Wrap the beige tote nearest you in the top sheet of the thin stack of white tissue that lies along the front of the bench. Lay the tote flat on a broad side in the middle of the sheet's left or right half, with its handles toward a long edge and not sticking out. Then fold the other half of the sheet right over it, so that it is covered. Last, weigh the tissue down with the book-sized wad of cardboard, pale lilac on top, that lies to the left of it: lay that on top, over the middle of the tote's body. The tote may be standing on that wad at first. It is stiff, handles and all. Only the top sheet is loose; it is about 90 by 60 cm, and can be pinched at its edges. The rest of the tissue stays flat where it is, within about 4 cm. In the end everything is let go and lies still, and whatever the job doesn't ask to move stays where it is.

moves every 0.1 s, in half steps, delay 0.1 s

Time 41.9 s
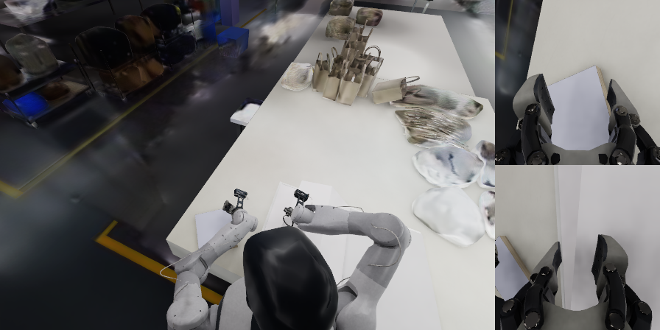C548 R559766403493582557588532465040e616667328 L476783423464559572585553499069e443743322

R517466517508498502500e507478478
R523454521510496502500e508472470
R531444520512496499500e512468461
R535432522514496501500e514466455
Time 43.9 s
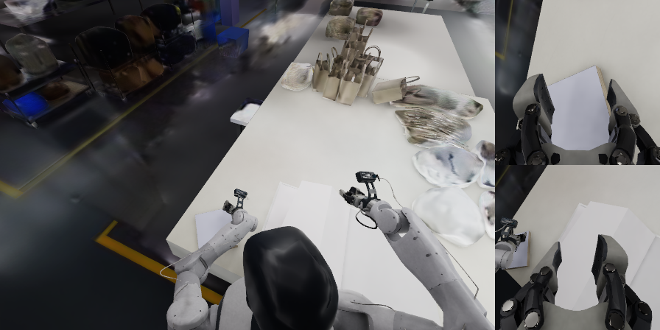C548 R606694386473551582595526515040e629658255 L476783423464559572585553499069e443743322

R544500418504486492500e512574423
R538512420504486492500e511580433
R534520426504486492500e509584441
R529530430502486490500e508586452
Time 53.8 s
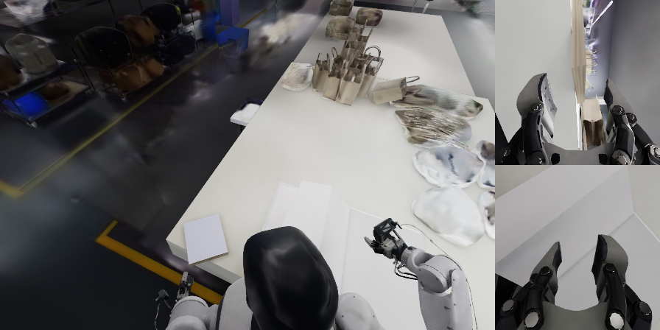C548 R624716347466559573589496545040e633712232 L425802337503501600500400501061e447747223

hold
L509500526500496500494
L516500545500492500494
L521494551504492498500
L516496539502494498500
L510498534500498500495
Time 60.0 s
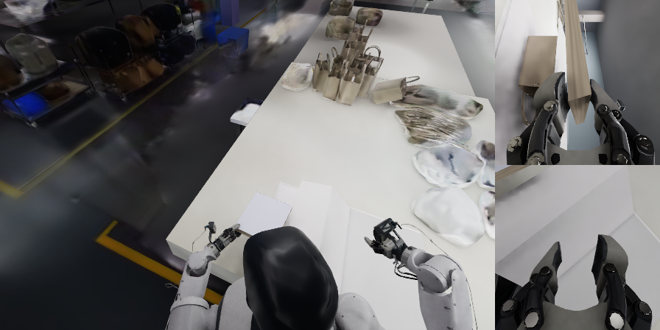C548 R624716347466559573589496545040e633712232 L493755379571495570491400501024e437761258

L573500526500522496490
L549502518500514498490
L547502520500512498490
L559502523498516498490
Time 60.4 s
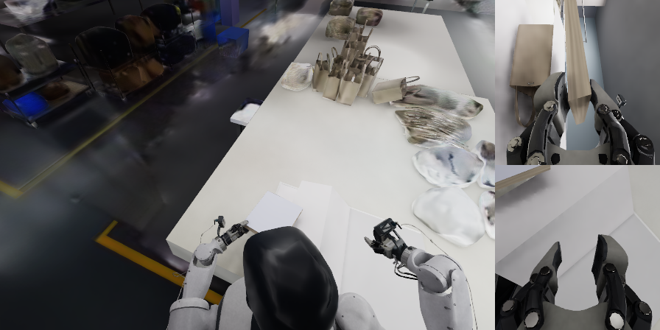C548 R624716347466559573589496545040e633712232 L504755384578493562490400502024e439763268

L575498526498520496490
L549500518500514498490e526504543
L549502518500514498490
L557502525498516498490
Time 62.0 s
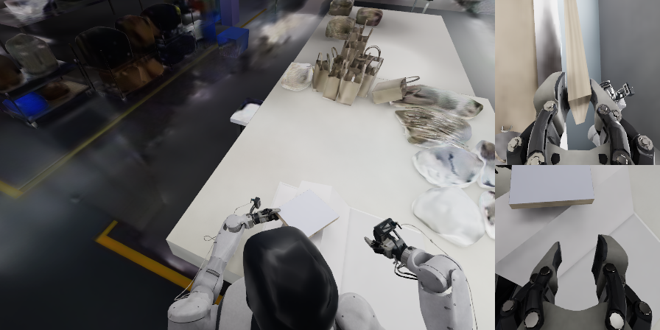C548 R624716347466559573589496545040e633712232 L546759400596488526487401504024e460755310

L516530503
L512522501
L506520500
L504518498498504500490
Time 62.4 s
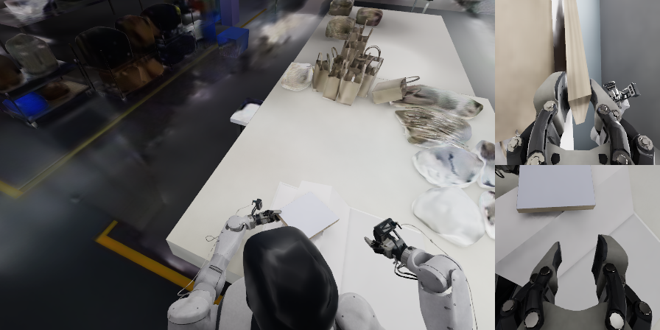C548 R624716347466559573589496545040e633712232 L548764401596489525487401505024e462752313

L506516498
L506516498
L506520498
L506522496
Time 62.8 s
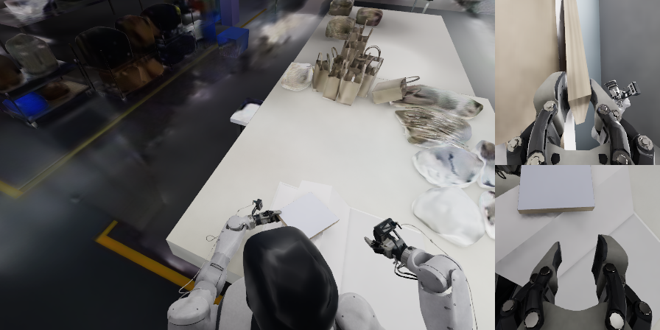C548 R624716347466559573589496545040e633712232 L548766401596488524486401504024e463751315

L506520496
L506516494
L504512494
L504510494
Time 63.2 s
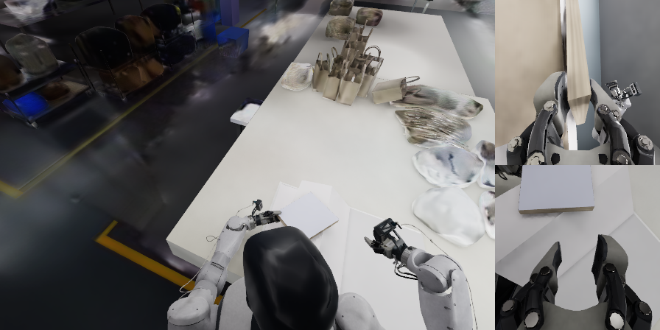C548 R624716347466559573589496545040e633712232 L548767402596488525486401504024e464751315

L504510494
L504512494
L504510494
L504508496
L502506496
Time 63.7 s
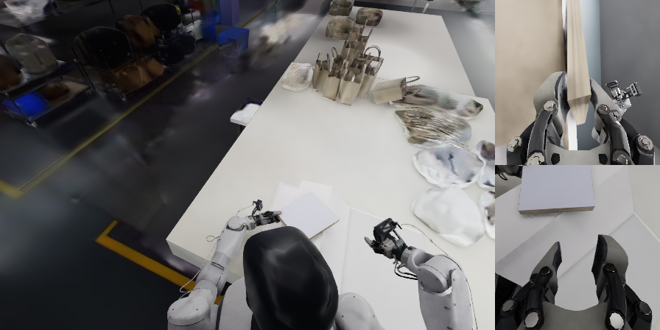C548 R624716347466559573589496545040e633712232 L549768401596488524487401505024e464751315

L502504498
L502504498
hold
hold
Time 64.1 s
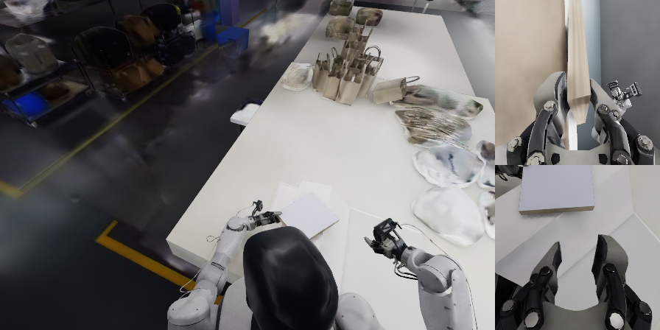C548 R624716347466559573589496545040e633712232 L549768401596489524487401506024e464751315

hold
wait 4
L500498500500500500540
L500498500500500500540
L498496502500498498535
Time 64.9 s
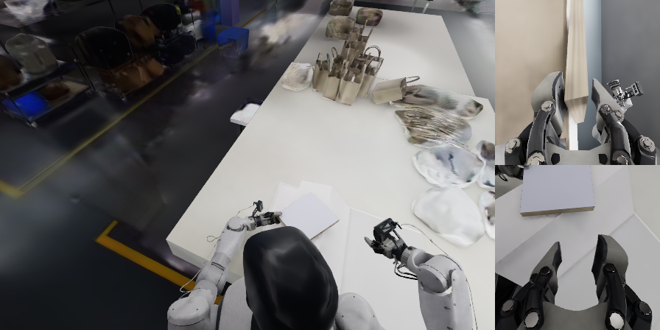C548 R624716347466559573589496545040e633712232 L549769400597489523488401506040e464751315

L496498504500498498515
L496500504
L496498504
L498498502
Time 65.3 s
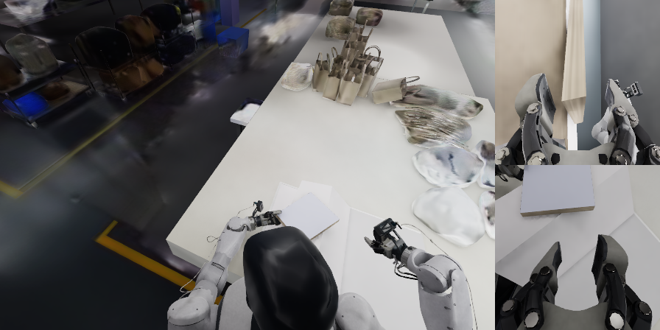C548 R624716347466559573589496545040e633712232 L549769400596489524487401506065e464751315

hold
L470504493
L441506487
L445510489
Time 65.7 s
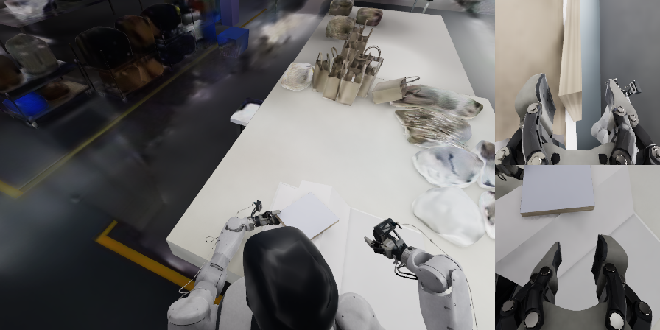C548 R624716347466559573589496545040e633712232 L545768400596488524486401506065e462752314

L451502488
L451496486
L449498488
L474498491
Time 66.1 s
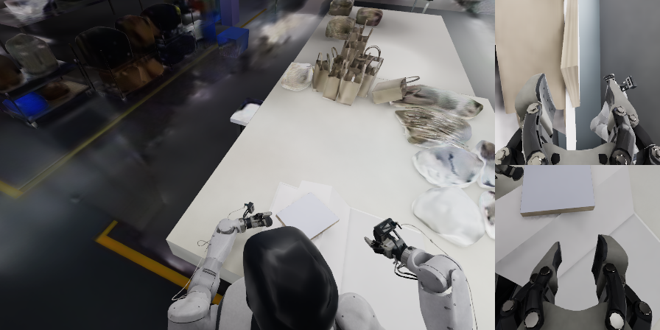C548 R624716347466559573589496545040e633712232 L535769398596488524487401506065e455755309

L470476492
L455452486
L464464492
L488490495
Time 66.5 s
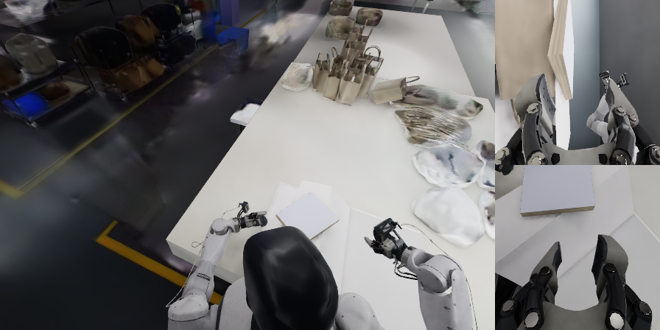C548 R624716347466559573589496545040e633712232 L528763396596488524487401506065e450757306

L502504496
hold
hold
hold
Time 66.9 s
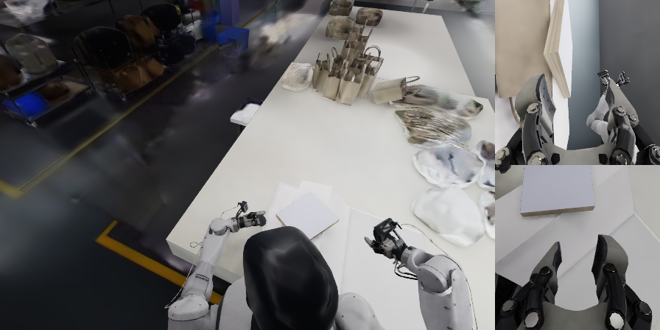C548 R624716347466559573589496545040e633712232 L527762396596488524486401506065e449757305

hold
hold
hold
hold
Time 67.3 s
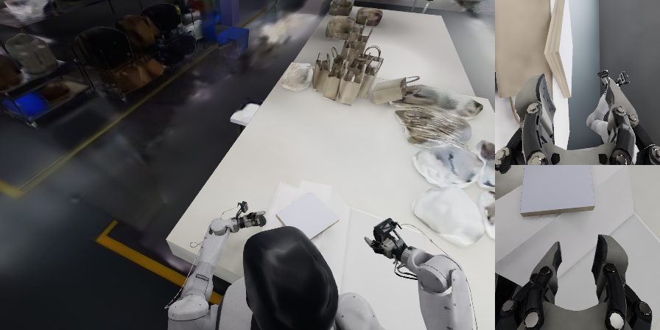C548 R624716347466559573589496545040e633712232 L527762395596488524487401506065e449757305

hold
hold
hold
hold
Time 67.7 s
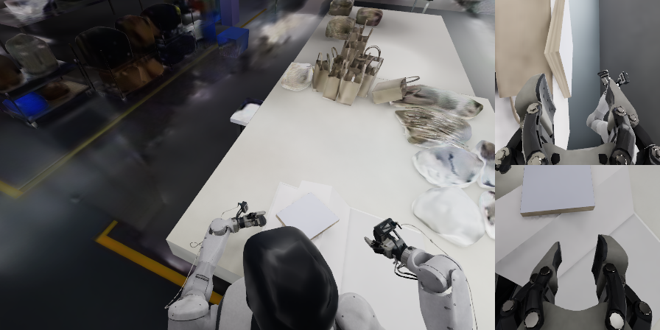C548 R624716347466559573589496545040e633712232 L527762395596488524487401506065e449757305

done
